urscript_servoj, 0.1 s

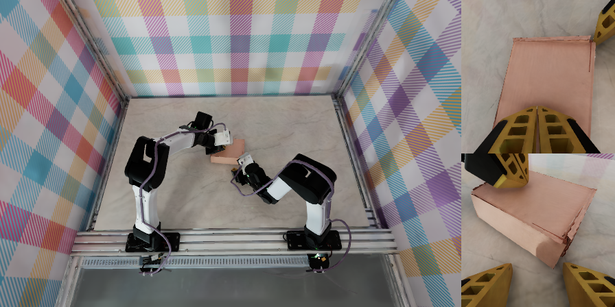R joints 46 110 29 49 15 8, 316 -38 17, 75 42 -51, 49 -87 1, 51. L joints -25 117 77 -20 26 58, 406 37 54, 22 -59 -78, -97 -6 -23, 0. Camera -162 0 963, 50 0 -86, -1 -100 -1
servoj([0.8058, 1.9195, 0.5137, 0.8634, 0.2580, 0.1471]) # right
rq_move(115) # right
servoj([-0.4322, 2.0387, 1.3467, -0.3419, 0.4554, 1.0199]) # left
rq_move(255) # left

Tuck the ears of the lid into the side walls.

servoj([0.8061, 1.9275, 0.5219, 0.8614, 0.2589, 0.1478]) # right
